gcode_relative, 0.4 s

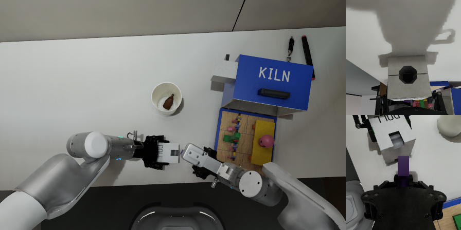R 475 -50 31, 29 52 -80, 91 -41 6, 16. L 490 47 51, -1 -64 -77, 100 -2 0, 58. Camera 444 10 866, 19 1 -98, 1 -100 -1

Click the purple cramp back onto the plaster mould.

T1 G91 G1 X4.4 Y4.2 Z-0.2 A-11.0 B8.5 C17.3 S0.0
T2 G91 G1 X0.0 Y0.0 Z0.0 A0.0 B0.0 C0.0 S44.9
